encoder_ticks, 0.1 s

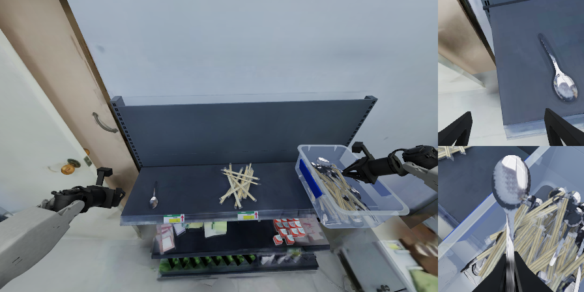R joints -30 -79 40 97 -51 -37 37, 594 -440 217, 45 42 -79, 68 -74 0, 7. L joints -16 65 3 -108 68 43 -13, 547 487 141, 66 -2 -75, -11 -99 -7, 69. Torso joints -121. Base. Camera 154 62 722, 77 0 -64, 0 -100 0
1704,1145,2503,3148,1468,1632,2468,7,1863,2791,2084,820,2824,2537,1906,69,-121,0,0,2048

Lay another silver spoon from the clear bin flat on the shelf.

1742,1125,2480,3173,1456,1631,2456,0,1796,2826,2150,818,2809,2514,2001,70,-121,0,0,2048
